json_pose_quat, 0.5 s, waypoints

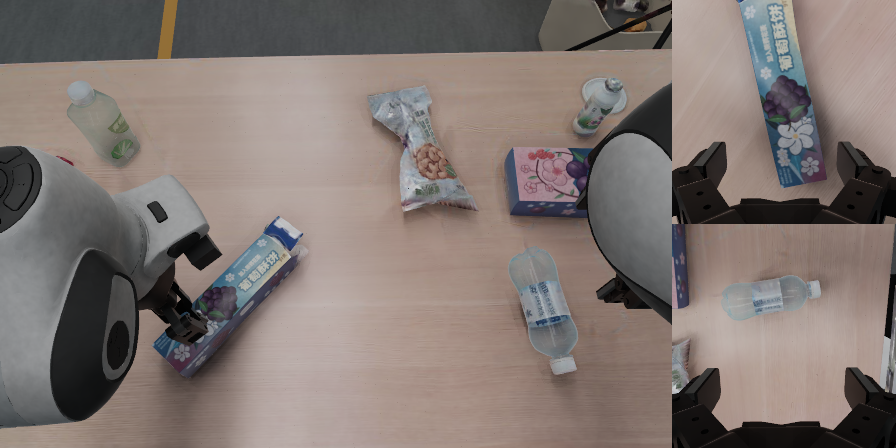R 322 -251 289, -4 2 -100, -100 3 4, 85. L 336 177 150, 10 -9 -99, -82 -57 -3, 75. Camera 141 -1 772, 41 -1 -91, -4 -100 -1
{"right": {"position": [0.322, -0.251, 0.289], "rotation": [0.008, 0.696, -0.717, -0.023], "gripper": 0.085}, "left": {"position": [0.336, 0.177, 0.150], "rotation": [0.016, 0.882, -0.466, 0.063], "gripper": 0.075}}

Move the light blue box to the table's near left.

{"left": {"position": [0.339, 0.163, 0.082], "rotation": [0.028, 0.928, -0.366, 0.065]}}
